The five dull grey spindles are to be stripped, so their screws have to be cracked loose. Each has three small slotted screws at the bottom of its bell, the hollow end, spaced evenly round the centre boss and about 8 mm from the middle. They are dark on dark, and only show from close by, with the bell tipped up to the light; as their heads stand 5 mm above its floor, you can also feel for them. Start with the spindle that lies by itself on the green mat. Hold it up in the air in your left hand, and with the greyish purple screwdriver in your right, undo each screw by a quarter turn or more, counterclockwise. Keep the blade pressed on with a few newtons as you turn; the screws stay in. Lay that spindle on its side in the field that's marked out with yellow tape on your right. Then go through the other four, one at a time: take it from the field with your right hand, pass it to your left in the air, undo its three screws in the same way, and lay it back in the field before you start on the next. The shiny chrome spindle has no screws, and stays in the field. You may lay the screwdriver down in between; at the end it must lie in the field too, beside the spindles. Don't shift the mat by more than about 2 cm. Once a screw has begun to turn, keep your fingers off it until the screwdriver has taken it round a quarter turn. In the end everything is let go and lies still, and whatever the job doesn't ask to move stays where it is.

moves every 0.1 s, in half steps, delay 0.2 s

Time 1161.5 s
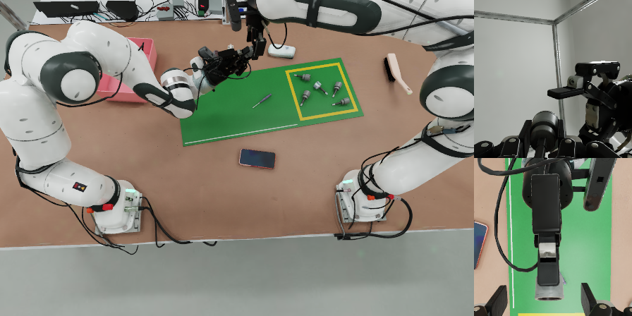C572 R516664399492600498481501598076e614593325 L516663400582446517447416490030e399609338

R503510514502500494500
R507508514502500494500
R509506514502498494500
R509506514502498494500
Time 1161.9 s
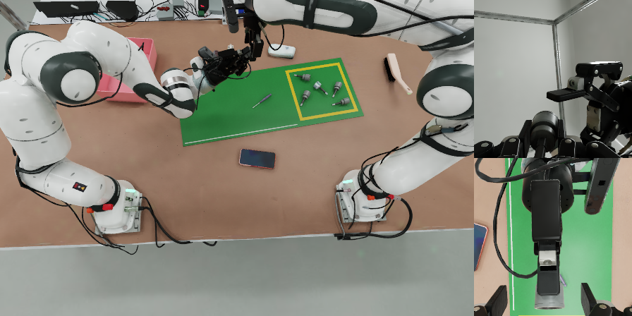C572 R514665399493600498481501598076e613594326 L516663400582446517447416490030e399609338

R508506510502500494500
R506506506
R504504502
hold
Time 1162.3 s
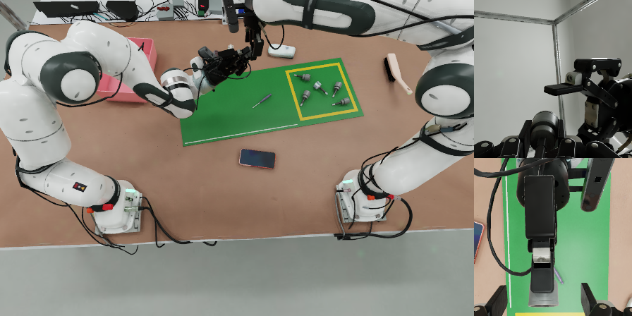C572 R515665401494600499481500598076e612594326 L516663400582446517447416490030e399609338

hold
R502498496
R500498498
hold
